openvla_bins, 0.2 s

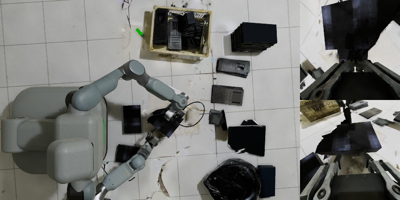R 58 219 1909, 46 -59 67, 77 64 4, 52. L 147 110 1901, -9 33 94, -74 -65 16, 0. Camera 2021, 3 2 -100

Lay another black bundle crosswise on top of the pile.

138 117 130 129 130 134 127 140 119 131 131 132 131 0
